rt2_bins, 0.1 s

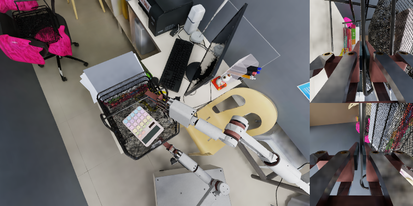R 721 310 303, 65 71 -29, -28 -13 -95, 6. L 543 259 126, 71 71 1, -2 0 100, 4. Base. Head 20 38. Camera 536 353 796, 29 -12 -95, -11 -99 9

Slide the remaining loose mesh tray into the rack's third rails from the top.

0 128 128 128 128 128 128 118 128 128 129 128 128 128 157 128 128 128 128 128
